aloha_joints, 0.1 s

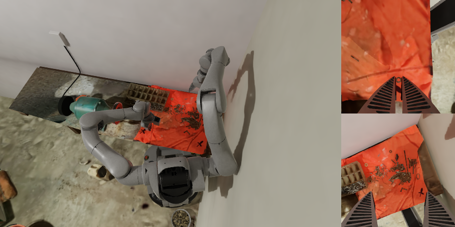R joints 68 17 152 -86 -97 -70 -51, 484 -213 357, 1 6 -100, -67 -74 -5, 119. L joints -13 46 115 -123 -18 50 -59, 421 136 61, 0 0 -100, -93 37 -1, 12. Camera -183 12 1418, 47 -3 -88, -10 -99 -2
[-0.231, 0.809, 2.003, -2.152, -0.311, 0.879, -1.034, 0.10, 1.181, 0.298, 2.656, -1.498, -1.692, -1.218, -0.882, 0.99]

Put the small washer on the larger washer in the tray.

[-0.234, 0.809, 2.000, -2.153, -0.316, 0.880, -1.039, 0.05, 1.181, 0.298, 2.656, -1.498, -1.692, -1.218, -0.882, 0.99]
